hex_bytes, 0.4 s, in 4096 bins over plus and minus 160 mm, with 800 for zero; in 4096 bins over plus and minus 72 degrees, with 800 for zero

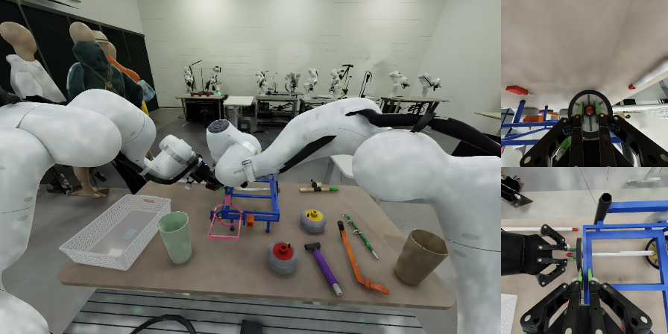R -90 463 702, 1 90 44, 100 1 -5, 8. L -125 523 752, 70 71 -3, 4 1 100, 25. Camera 571, 1 47 88, 100 -1 0

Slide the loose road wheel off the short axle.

7F8801808800800800FFF89180977C7FE7FD7FDFFE
